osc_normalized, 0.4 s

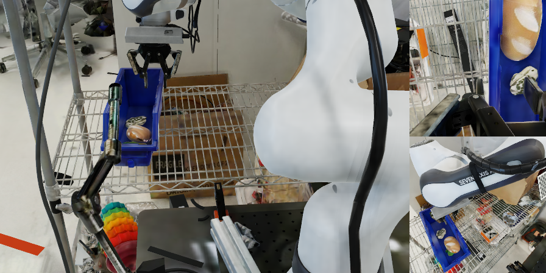R 682 298 165, -5 2 -100, 3 100 2, 47. Camera -456 200 713, 85 -3 -53, -3 -100 0

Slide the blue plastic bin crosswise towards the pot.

[0.005, -0.001, -0.067, 0.000, -0.004, 0.000, -0.08]
